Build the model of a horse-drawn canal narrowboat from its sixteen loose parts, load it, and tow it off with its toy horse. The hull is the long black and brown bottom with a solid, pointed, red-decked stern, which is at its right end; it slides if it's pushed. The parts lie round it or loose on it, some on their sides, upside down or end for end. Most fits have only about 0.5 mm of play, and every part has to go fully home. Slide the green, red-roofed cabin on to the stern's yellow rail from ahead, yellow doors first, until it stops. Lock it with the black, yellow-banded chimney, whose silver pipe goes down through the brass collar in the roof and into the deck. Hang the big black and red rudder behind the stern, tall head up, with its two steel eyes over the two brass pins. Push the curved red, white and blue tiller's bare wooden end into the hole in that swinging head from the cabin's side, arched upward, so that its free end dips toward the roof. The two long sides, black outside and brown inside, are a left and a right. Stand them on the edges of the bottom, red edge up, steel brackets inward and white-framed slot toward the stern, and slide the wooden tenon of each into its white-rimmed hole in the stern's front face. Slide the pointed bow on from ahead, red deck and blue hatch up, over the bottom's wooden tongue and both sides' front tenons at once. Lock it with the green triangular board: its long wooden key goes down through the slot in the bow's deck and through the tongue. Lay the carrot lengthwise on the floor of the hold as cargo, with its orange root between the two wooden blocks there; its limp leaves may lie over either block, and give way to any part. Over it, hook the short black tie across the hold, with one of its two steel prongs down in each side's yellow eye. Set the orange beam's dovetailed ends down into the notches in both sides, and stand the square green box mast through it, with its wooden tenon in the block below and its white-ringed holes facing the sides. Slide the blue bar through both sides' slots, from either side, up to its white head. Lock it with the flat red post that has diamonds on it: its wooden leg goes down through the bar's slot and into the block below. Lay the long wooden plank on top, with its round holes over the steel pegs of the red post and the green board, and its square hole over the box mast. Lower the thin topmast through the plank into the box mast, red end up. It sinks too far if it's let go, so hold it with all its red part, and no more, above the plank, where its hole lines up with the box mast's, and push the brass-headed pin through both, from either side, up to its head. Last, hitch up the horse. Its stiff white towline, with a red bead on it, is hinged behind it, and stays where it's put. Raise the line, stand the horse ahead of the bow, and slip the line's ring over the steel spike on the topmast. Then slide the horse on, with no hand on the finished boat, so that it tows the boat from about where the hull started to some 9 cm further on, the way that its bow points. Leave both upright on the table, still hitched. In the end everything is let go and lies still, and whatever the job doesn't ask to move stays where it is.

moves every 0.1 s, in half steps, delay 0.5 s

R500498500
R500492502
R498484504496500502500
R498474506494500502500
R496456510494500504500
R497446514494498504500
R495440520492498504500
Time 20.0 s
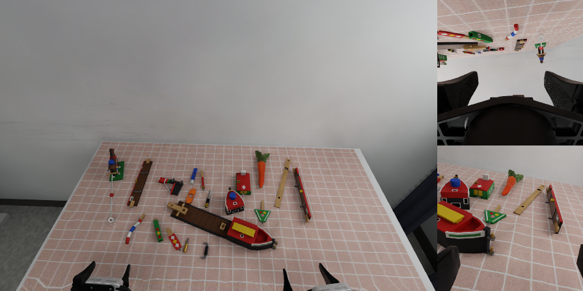C546 R561692306494525597599486510100 L418696310503536593401490507100

R495434528490498504500
R494432536488500505500
R494430546488500503500
R493430558486500503500
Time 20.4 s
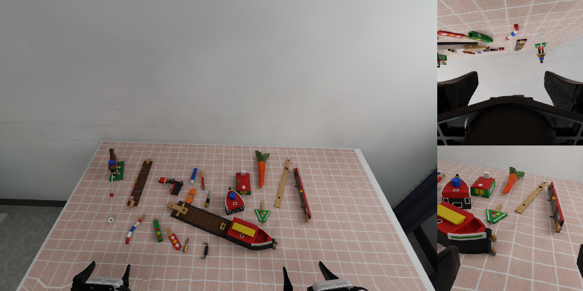C546 R561689307494529595599488510100 L418696310503536593401490507100

R489432571486500505500
R486436581486500505500
R485442593484502503500
R483450603484502503500
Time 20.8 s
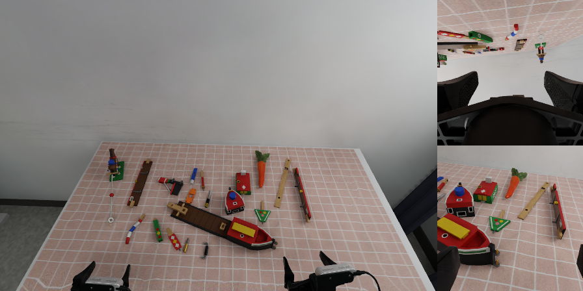C546 R560679311492536593599493511100 L418696310503536593401490507100

R480458613484504501500
R476470621484504501500
R470484630484504501500
R469498634484504501500
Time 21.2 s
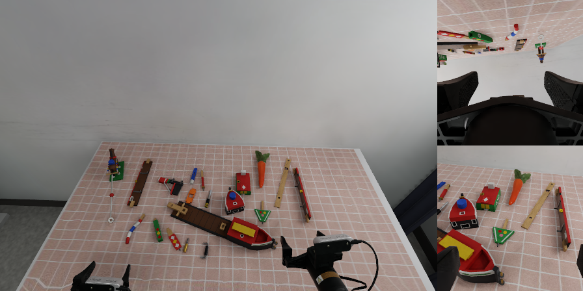C546 R558669323491544589599497512100 L418696310503536593401490507100

R465516636484504501500
R463526636486506501500
R459540634486506499500
R456552630486506499500
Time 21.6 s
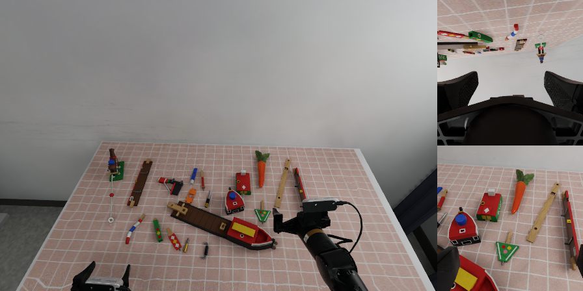C546 R554665342491554584600501510100 L418696310503536593401490507100

R456562624488506499500
R458572614490506496500
R457578606490506496500
R459584596492506496500
